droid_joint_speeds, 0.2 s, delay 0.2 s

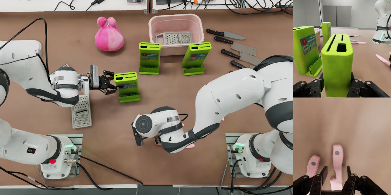R joints 48 29 32 -123 -30 134 -4, 90 -23 34, 5 -20 -98, 96 28 -1, 45. L joints -14 9 -9 -154 -115 120 164, 348 179 134, 14 -93 -34, -99 -15 0, 49. Camera -45 29 1035, 32 1 -95, -1 -100 -1

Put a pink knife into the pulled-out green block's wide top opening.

[0.02, 0.01, -0.01, -0.01, 0.00, 0.01, 0.01, 0.47, 0.00, 0.00, 0.00, 0.00, 0.00, 0.00, 0.00, 0.89]
